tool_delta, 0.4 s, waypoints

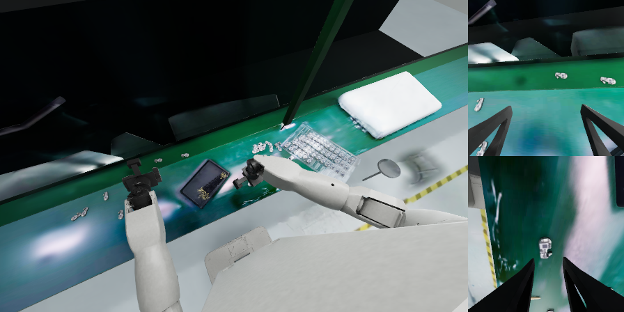R 104 818 285, -1 100 1, -54 -1 84, 37. L -395 706 274, -40 60 69, 90 14 41, 89. Base. Head -25 62. Camera 875, 2 89 46, 100 -2 0

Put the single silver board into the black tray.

R496495544500499497501 L500500500500500500499 B500500500 E500500
